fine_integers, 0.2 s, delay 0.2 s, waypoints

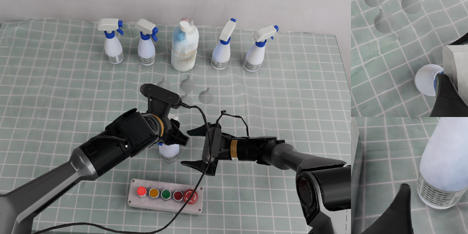R 297 -50 71, 15 89 -43, 99 -17 0, 83. L 296 12 217, 47 -24 -85, -42 -91 2, 26. Camera -2 3 861, 44 -2 -90, 2 -100 3
29656,-4988,7146,-16795,-14102,-10595,8251,29570,1159,21682,28245,-6136,8036,2569

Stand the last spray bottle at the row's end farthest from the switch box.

29787,-4130,6604,-16822,-14133,-10550,8240,29680,1068,21306,28271,-6116,8024,1460
